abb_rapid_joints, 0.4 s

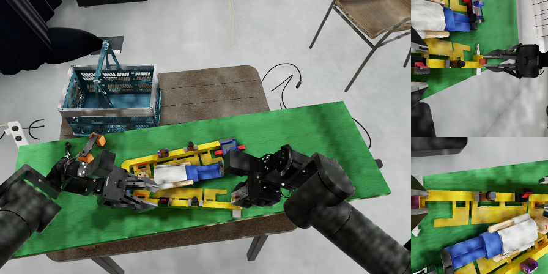R joints -21 -28 37 -109 21 57 72, 435 -96 187, 11 49 -86, 98 -21 0, 16. L joints -57 40 -87 -60 44 -20 -66, 465 114 209, -18 -85 -50, -98 21 0, 37. Camera 143 37 937, 54 -9 -84, -17 -99 0
T_ROB_R: MoveAbsJ [-21.4,-28.3,37.5,-108.8,21.4,56.7,72.4], vmax, fine, tool0;
T_ROB_R: g_MoveTo 15.5;
T_ROB_L: MoveAbsJ [-56.9,39.7,-87.0,-60.2,44.3,-20.1,-65.5], vmax, fine, tool0;
T_ROB_L: g_MoveTo 37.1;

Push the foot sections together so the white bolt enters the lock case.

T_ROB_R: g_MoveTo 0.0;
T_ROB_L: MoveAbsJ [-58.0,41.8,-86.7,-62.1,44.8,-18.9,-66.1], vmax, fine, tool0;
T_ROB_L: g_MoveTo 37.8;
